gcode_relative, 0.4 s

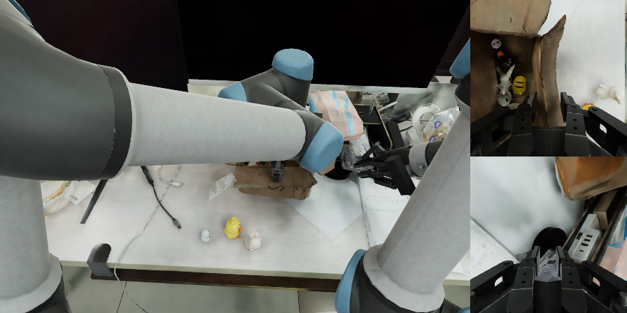R 485 -327 89, 53 47 -71, 53 47 71, 22. L 431 -80 150, -1 1 -100, -97 26 1, 29. Camera -109 49 720, 72 -3 -69, -4 -100 0

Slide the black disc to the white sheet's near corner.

T1 G91 G1 X0.0 Y0.0 Z0.0 A0.2 B-0.1 C0.0 S21.7
T2 G91 G1 X0.3 Y-0.3 Z0.9 A0.0 B0.0 C0.0 S0.4
